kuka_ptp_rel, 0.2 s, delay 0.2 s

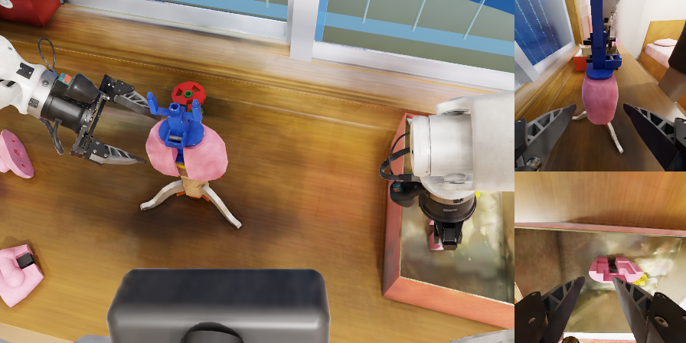R joints 50 -52 -82 -118 55 39 32, 314 -330 113, -4 -26 -96, 99 -12 0, 49. L joints -15 -45 55 -64 -87 -33 -76, 440 177 182, -16 -85 -50, -98 20 -2, 82. Camera 0 -25 854, 49 2 -87, 2 -100 -1

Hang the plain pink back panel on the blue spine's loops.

R: PTP_REL {A1 -0.96, A2 -0.73, A3 -0.62, A4 0.41, A5 1.05, A6 -0.98, A7 -1.59}
R: GRIP(48.6)
L: GRIP(82.4)
